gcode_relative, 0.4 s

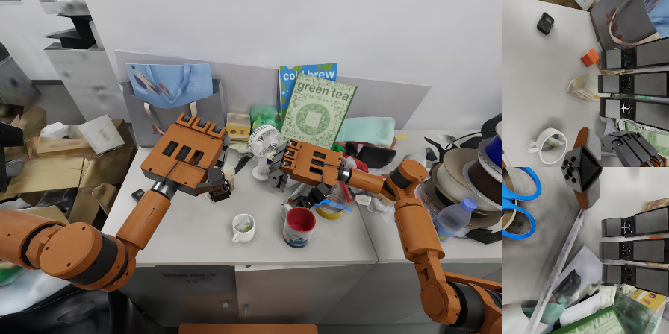R 566 -123 37, 5 5 -100, -92 -38 -7, 36, tips -133 -56 129, -135 -96 128, -112 -123 126, -91 -150 114. L 485 87 194, 6 0 -100, 89 45 5, 32, tips -134 63 125, -128 101 124, -103 126 124, -80 151 112. Base. Head 0 46. Camera 85 1 656, 69 0 -72, 1 -100 1

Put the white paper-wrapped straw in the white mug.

T1 G91 G1 X1.7 Y0.2 Z-3.5 A0.0 B0.0 C0.0 S35.1
T2 G91 G1 X0.0 Y0.0 Z0.0 A0.0 B0.0 C0.0 S31.3
